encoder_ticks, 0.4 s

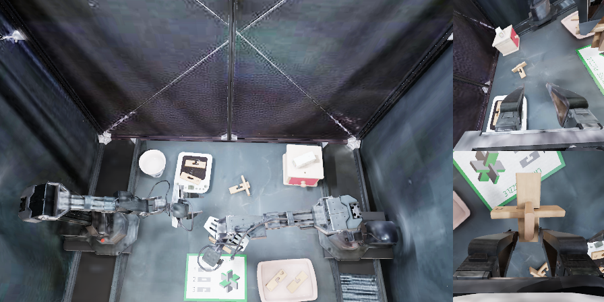R joints 5 20 -17 0 80 -53, -46 11 173, -2 9 -100, 51 86 7, 28. L joints 11 -18 62 -1 -16 25, 78 107 143, 17 -86 -49, -93 2 -36, 49. Camera -222 7 1257, 43 0 -90, 2 -100 1
2104,2281,1860,2052,2953,1444,28,2178,1841,2758,2036,1870,2335,49

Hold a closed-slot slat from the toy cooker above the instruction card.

2126,2284,1921,2052,2834,1596,0,2260,1846,2692,2025,2059,2421,50
